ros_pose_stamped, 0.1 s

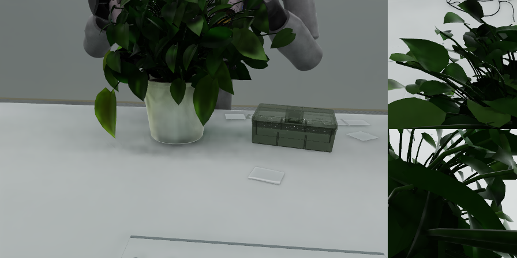R 417 -109 133, 68 36 -64, 46 -89 0, 7. L 399 24 148, 69 -20 -70, -28 -96 0, 43. Camera 1047 41 245, -94 -7 -32, -8 100 1
right_pose: {position: {x: 0.4170, y: -0.1088, z: 0.1325}, orientation: {x: -0.880, y: -0.217, z: -0.410, w: 0.101}}
right_gripper: {position: 0.0072}
left_pose: {position: {x: 0.3987, y: 0.0241, z: 0.1481}, orientation: {x: 0.913, y: -0.129, z: 0.384, w: 0.054}}
left_gripper: {position: 0.0431}

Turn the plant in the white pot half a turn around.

right_pose: {position: {x: 0.4191, y: -0.1084, z: 0.1305}, orientation: {x: -0.877, y: -0.230, z: -0.408, w: 0.106}}
right_gripper: {position: 0.0000}
left_pose: {position: {x: 0.4035, y: 0.0448, z: 0.1677}, orientation: {x: 0.905, y: -0.091, z: 0.414, w: 0.043}}
left_gripper: {position: 0.0438}
